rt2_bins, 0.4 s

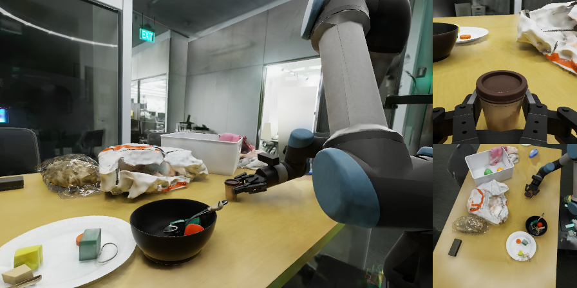R 471 -88 39, 46 86 -23, 88 -47 0, 41. Camera 103 481 271, 62 -77 -13, -77 -63 7

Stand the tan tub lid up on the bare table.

0 128 128 127 128 128 128 251
